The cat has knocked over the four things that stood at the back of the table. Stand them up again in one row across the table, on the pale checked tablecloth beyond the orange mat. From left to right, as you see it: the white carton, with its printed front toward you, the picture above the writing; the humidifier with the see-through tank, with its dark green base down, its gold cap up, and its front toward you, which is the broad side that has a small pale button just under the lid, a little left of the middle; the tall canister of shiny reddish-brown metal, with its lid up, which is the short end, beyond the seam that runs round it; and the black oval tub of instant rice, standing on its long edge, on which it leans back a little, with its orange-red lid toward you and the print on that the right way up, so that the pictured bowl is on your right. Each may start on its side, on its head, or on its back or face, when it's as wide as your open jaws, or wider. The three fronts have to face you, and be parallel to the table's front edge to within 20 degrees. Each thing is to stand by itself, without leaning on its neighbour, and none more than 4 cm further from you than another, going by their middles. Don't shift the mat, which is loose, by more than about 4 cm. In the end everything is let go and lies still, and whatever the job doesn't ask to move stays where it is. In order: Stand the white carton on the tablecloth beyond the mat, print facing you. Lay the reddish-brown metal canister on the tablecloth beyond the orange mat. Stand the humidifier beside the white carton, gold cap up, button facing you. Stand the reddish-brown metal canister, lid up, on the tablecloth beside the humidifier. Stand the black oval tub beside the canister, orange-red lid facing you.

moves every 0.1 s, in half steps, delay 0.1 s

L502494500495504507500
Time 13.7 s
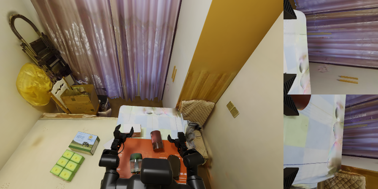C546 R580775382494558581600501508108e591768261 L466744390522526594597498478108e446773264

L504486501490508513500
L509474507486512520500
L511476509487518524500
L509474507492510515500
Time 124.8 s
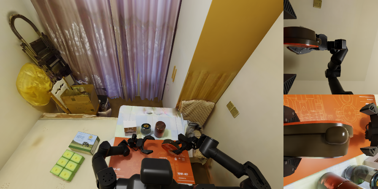C546 R572773346451587506526508596057e648696272 L533757348594470484480489403109e422738320

R533520556491490477490 L442484519495486507500e437476468
R531518555493490479490 L444484523497486504500
R529520553491492479490 L444480519497488504500
R535522556491492475490 L440480524497486506500
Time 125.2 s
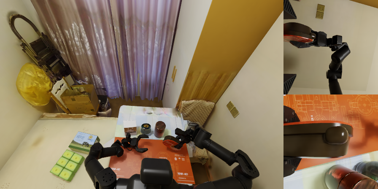C546 R579776357465594499520509598057e644695287 L521756352596474493489485402109e410733314

R531520553491492477490 L442484523497486506500
R531520551491492477490 L444484519497486506500
R533522556491490475490e456508568 L440482522497484506500
R531518553493492479490e459510560 L444484521497486506500
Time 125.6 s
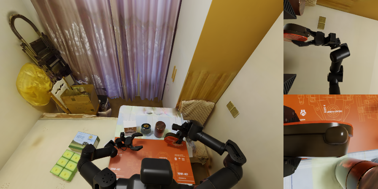C546 R586780368482598491515512598057e636695302 L508753357598479505501482402109e400727308

R527522551491492479490 L446484519497488506500
R533524556489492475490 L438484524497486506500e464476454
R531520555491492477490 L442484523497486504500e468480456
R533518552493492477490 L444484521497486504500
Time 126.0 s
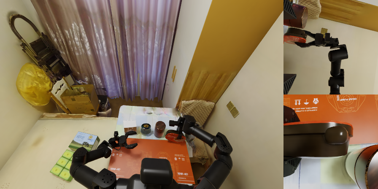C546 R592784380499599484510516598057e626696314 L495751362598484515512480403109e393720300

R535520556493492475490 L440482524497486506500
R531518553493494479490 L444482523497486506500
R528518545492494481490 L444480523497486506500
R529516541492494481490 L438482524497486506500
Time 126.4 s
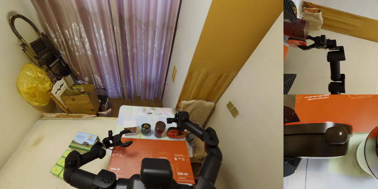C546 R598787391515597480506519598057e614697324 L483749366596490525522477405109e388715292

R523514535494496483490 L443482525499486506500
R514518516497500490490 L446482523499486506500
R506524503 L439480526497484506500
R504524498 L442482523497486506500
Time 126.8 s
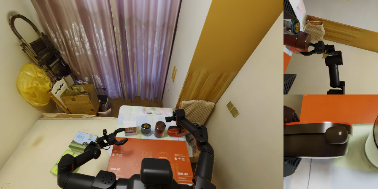C546 R601790396524595478504522597057e604700329 L471747370594496535533476409109e384710285

R502518498 L448482523499488506500
R502514498 L452482520499488504500
R504512500 L456484520499490504500
R504510500e492494503 L466486516499492504500
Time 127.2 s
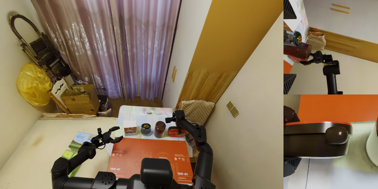C546 R601793396524594477505522597057e602702330 L460745374590501543542475413109e382706279

R502506500e494490503 L479488511
R506500501 L481490508500494502500
R506502501 L481492508
R504504500 L483490510500496500500
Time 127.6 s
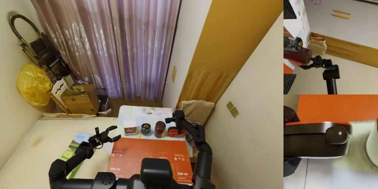C546 R601795396524594477505522597057e601701330 L455744376588504547546475415109e382704276

R504504500 L487490510500496502500
R504504500 L487490508
R502504500 L487490506502496502500
R502504498 L487494508
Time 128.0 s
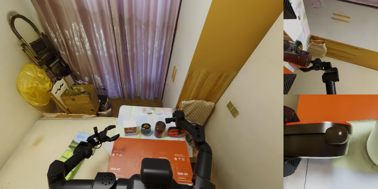C546 R601795396524594477505522597057e601702330 L452743377587505549549475416109e382703275

R502502498500500498514 L493494505
R504502498500502498513 L499494504
R506502499500502498511 L502494502
R504502500 L502494502
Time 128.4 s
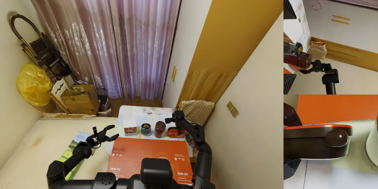C546 R601795396524594478505522597067e601702330 L450743378586505550550475417109e382703274

R504502498 L502494502
R503502496 L502494502
R503502496 L502494502
R504502498 L500496502
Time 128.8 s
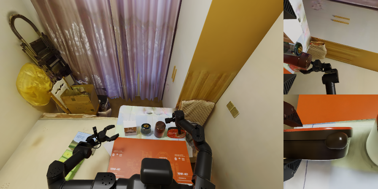C546 R601795397524594478505522597069e601702330 L450742378586505550550476417109e382703274

R504502498500502500512
R504502498500502500512
R504500498500502498536
R504500498500500498530
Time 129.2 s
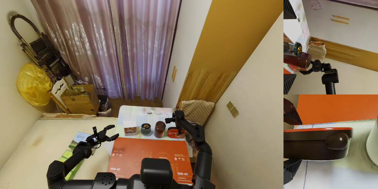C546 R601795396524595478505522597081e601702330 L450742378586505550550476417109e382703274

R504500498500500498521
R504502498500502498509
R506502497
R506502497
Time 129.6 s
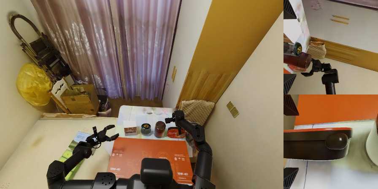C546 R601795396524595478505522598108e601701330 L450742378586505550550476417109e382703274

R504502498
R504502498
R504502498
R504504498
R504504498
R504502498
R504502498
R504502498
R504502498
R504502498
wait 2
R498488502
R495474507
R489458511
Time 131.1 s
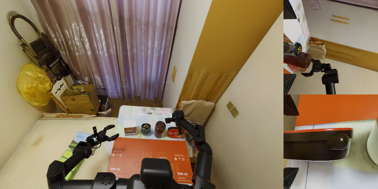C546 R601794396524594477506522597108e601701330 L450742378586505550550476417109e382703274

R484448514
R482440518
R482436520
R499440506509508507500
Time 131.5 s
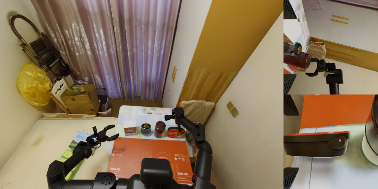C546 R598784399525594477506522597108e601696330 L450742378586505550550476417109e382703274

R513444492516516514500
R528442482520524518500e585446455
R526440483522524517500e582452447
R530436482520524516500
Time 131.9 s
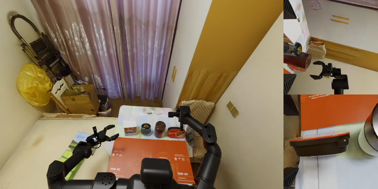C546 R601773397513598486517512598108e612688324 L450742378586505550550476417109e382703274

R526438481521524520500
R524438483523524519500
R526438481522524517500
R524438481522524517500
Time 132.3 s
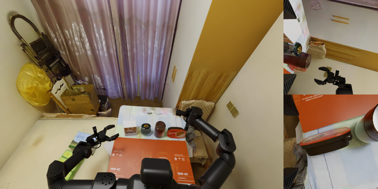C546 R607761393499600500534500594108e627683312 L450742378586505550550476417109e382703274

R524438483523526519500
R526438483523526519500
R526438483522524517500
R526438483522524517500
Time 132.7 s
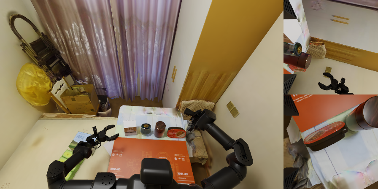C546 R613749389488598517551492585108e638683298 L450742378586505550550476417109e382703274

R526436481523524519500
R524446483518520516500
R521456487516516512500
R507476495509508505500
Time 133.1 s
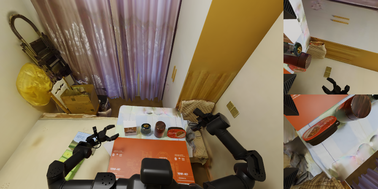C546 R618738386481592533566487574108e644685286 L450742378586505550550476417109e382703274

R504490500
hold
hold
hold
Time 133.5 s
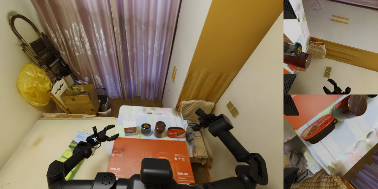C546 R619736385480591535568486572108e645686284 L450742378586505550550476417109e382703274

hold
hold
hold
hold
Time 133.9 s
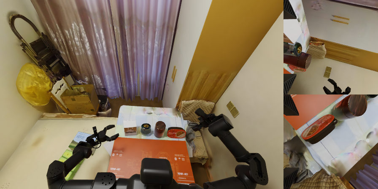C546 R618736385480591535567486573108e645686284 L450742378586505550550476417109e382703274

hold
hold
hold
hold
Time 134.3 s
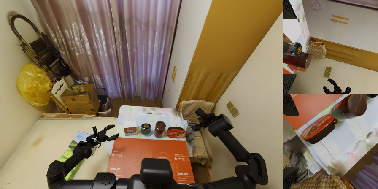C546 R618736385480591535567486573108e645686284 L450742378586505550550476417109e382703274

hold
hold
hold
hold
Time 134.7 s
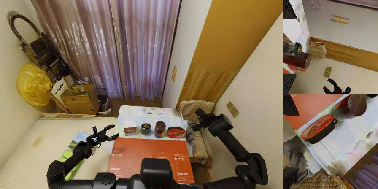C546 R618736385480591535567486573108e645686284 L450742378586505550550476417109e382703274

done
